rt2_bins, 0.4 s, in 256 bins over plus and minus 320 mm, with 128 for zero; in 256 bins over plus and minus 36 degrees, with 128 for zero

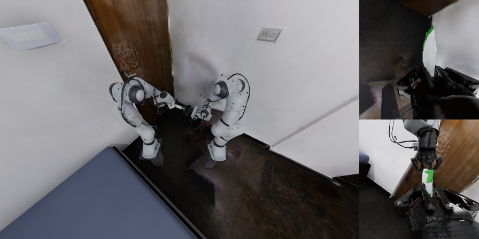R 398 24 252, 39 92 6, 75 -36 55, 24. L 431 101 260, 48 -26 -83, 73 -41 55, 25. Camera -457 5 1114, 62 4 -79, 4 -100 -2

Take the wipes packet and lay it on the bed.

0 128 128 128 128 128 128 254 128 128 128 128 128 128 255
